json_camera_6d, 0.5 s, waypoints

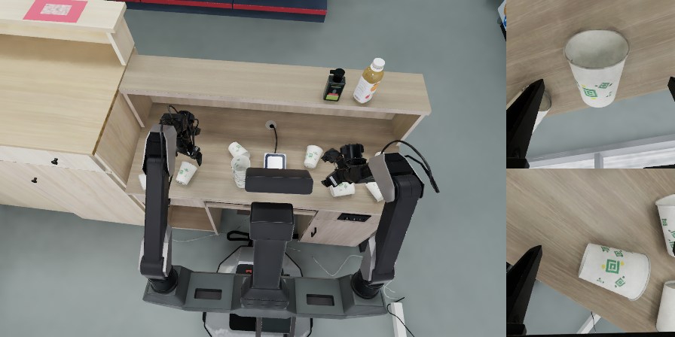R 319 20 1151, -13 1 99, 81 -58 11, 106. L -268 -41 1202, -2 49 87, 92 35 -17, 101. Camera 1158, 1 -46 -89
{"right": {"position": [0.319, 0.020, 1.151], "rotation": [-0.576, -0.815, -0.068, 0.807, -0.580, 0.111], "gripper": 0.106}, "left": {"position": [-0.268, -0.041, 1.202], "rotation": [0.392, -0.799, 0.455, 0.919, 0.354, -0.171], "gripper": 0.101}}

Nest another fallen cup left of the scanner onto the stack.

{"right": {"position": [0.319, 0.020, 1.151], "rotation": [-0.576, -0.815, -0.068, 0.807, -0.580, 0.111], "gripper": 0.106}, "left": {"position": [-0.278, -0.010, 1.244], "rotation": [0.329, -0.764, 0.556, 0.930, 0.365, -0.049], "gripper": 0.102}}
